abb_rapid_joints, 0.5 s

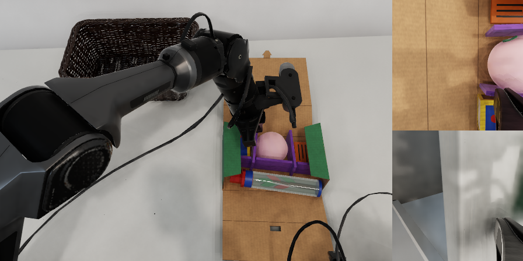R joints 116 101 -13 -56 40 81, 74 -166 15, 60 -4 -80, 80 -4 60, 0. L joints -43 130 -101 -17 52 58, 336 -84 66, 0 -31 -95, -100 4 -1, 0. Camera 6 11 625, 50 4 -86, -1 -100 -5
T_ROB_R: MoveAbsJ [115.9,100.7,-12.5,-56.3,40.3,80.6], vmax, fine, tool0;
T_ROB_R: g_MoveTo 0.0;
T_ROB_L: MoveAbsJ [-42.9,130.2,-101.4,-16.8,52.2,58.4], vmax, fine, tool0;
T_ROB_L: g_MoveTo 0.0;

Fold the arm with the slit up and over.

T_ROB_L: MoveAbsJ [-42.8,131.0,-100.6,-16.9,52.0,58.9], vmax, fine, tool0;
